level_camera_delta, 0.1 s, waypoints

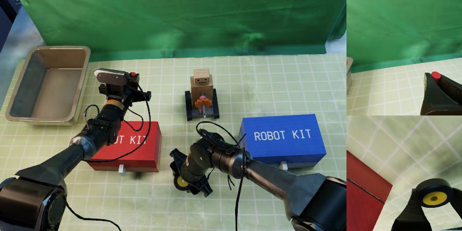R -38 803 246, -30 95 -1, 63 18 -76, 54. L -172 675 513, 23 30 93, 97 0 -24, 11. Camera 851, -7 87 49, 100 8 0

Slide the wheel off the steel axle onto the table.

R506503524489521484459 L500500500502500499489
